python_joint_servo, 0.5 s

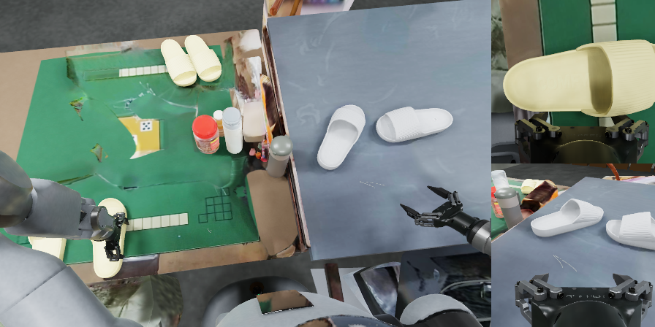R joints -110 63 85 113 16 -26 -65, 303 -464 187, 75 31 -58, 39 -92 1, 102. L joints 132 58 -15 -102 129 7 -8, 323 419 17, -1 -1 -100, 99 -11 -1, 102. Camera 105 54 1026, 40 -6 -92, -14 -99 0
right.servo_j([-1.915, 1.108, 1.485, 1.971, 0.275, -0.453, -1.126])
right.gripper.move(0.102)
left.servo_j([2.299, 1.004, -0.262, -1.787, 2.244, 0.114, -0.134])
left.gripper.move(0.102)

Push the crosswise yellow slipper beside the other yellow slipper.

left.servo_j([2.315, 0.940, -0.204, -1.629, 2.297, 0.238, -0.187])
